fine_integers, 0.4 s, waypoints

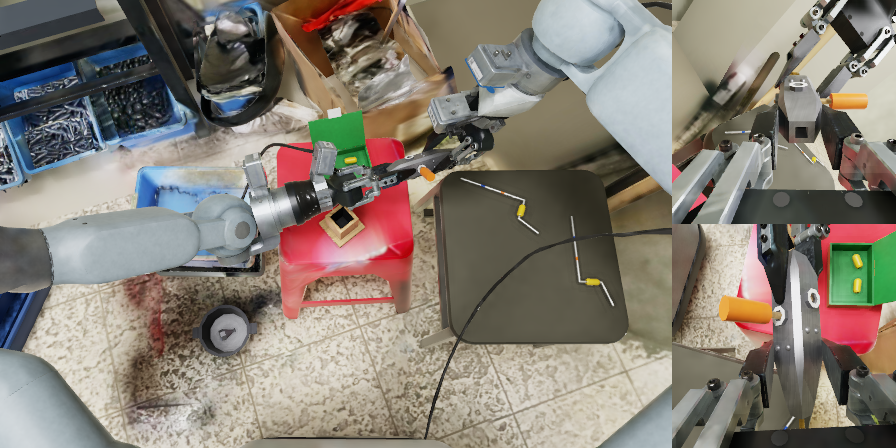R 489 -139 573, -14 41 -90, 95 30 -1, 36. L 476 -98 571, 31 -95 1, -67 -21 71, 29. Camera 154 3 1285, 31 1 -95, 0 -100 -1
48924,-13881,57326,-16277,-22260,-3586,3573,47618,-9790,57087,15851,-3758,8473,2899

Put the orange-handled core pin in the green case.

48924,-13881,57526,-16279,-22276,-3591,5250,47609,-9719,57109,15851,-3758,8473,0
